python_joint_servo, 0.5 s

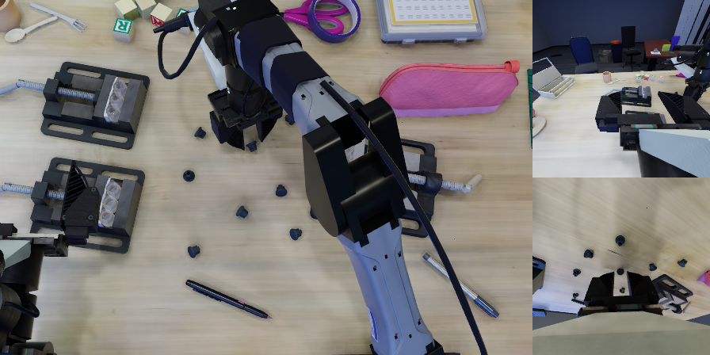R joints 28 139 120 -80 -1 2, 377 -37 23, -13 -7 -99, 45 -89 0, 33. L joints 0 0 1 -3 0 2, 261 244 182, 100 -1 -5, -1 -100 -5, 97. Camera 8 -2 859, 33 -7 -94, -1 -100 7
right.servo_j([0.494, 2.432, 2.092, -1.388, -0.010, 0.035])
right.gripper.move(0.033)
left.servo_j([-0.005, 0.000, 0.012, -0.058, 0.006, 0.042])
left.gripper.move(0.097)

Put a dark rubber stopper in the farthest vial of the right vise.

right.servo_j([0.498, 2.440, 2.069, -1.375, -0.004, 0.040])
right.gripper.move(0.032)
